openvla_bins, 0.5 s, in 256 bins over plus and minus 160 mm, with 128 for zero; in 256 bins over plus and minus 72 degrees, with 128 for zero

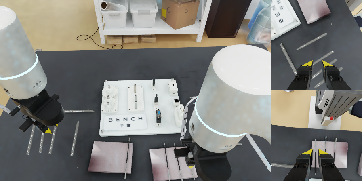R 163 203 536, 1 66 75, -99 9 -6, 13. L -275 117 613, 1 66 75, -47 67 -58, 23. Camera 592, -1 -66 -75

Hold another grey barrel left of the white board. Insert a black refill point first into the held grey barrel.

128 128 128 128 128 128 43 124 146 120 129 186 195 68
